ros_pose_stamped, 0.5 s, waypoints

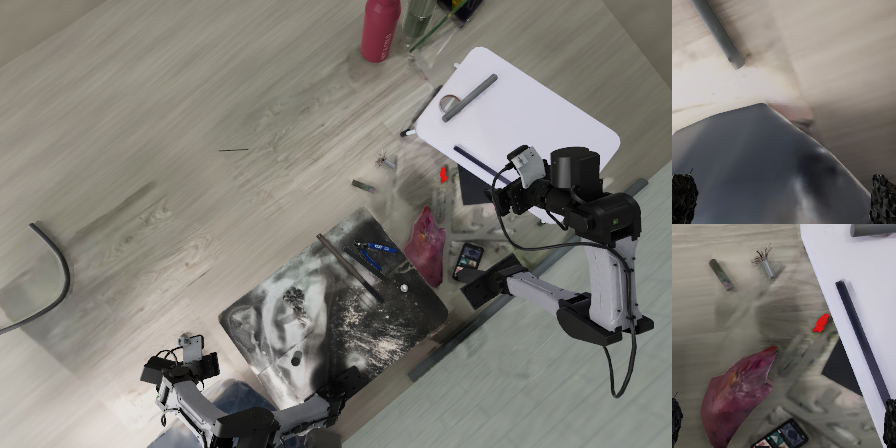R 280 -363 571, 46 -1 -89, -1 -100 0, 94. L 298 619 267, -9 19 -98, -34 -93 -15, 78. Camera 374 56 1330, 6 -4 -100, -56 -83 0
right_pose: {position: {x: 0.2801, y: -0.3627, z: 0.5709}, orientation: {x: 0.971, y: -0.005, z: 0.239, w: 0.004}}
right_gripper: {position: 0.0940}
left_pose: {position: {x: 0.2984, y: 0.6190, z: 0.2668}, orientation: {x: -0.980, y: 0.167, z: 0.062, w: 0.087}}
left_gripper: {position: 0.0778}

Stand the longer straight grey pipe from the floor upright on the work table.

right_pose: {position: {x: 0.2800, y: -0.3626, z: 0.5709}, orientation: {x: 0.971, y: -0.005, z: 0.239, w: 0.004}}
left_pose: {position: {x: 0.3624, y: 0.7204, z: 0.1098}, orientation: {x: -0.985, y: -0.017, z: -0.150, w: 0.084}}
left_gripper: {position: 0.0783}
